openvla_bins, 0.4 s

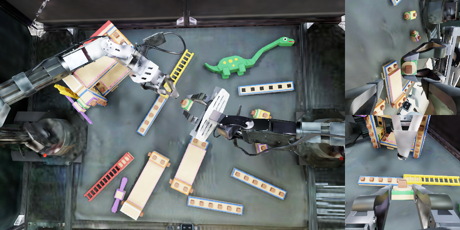R 42 -31 695, -63 -31 71, 49 -87 5, 30. L -9 -64 670, 72 45 53, 48 23 -85, 53. Camera 862, -6 -10 -99

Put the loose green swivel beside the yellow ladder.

128 128 128 128 128 128 0 131 129 129 124 126 127 226
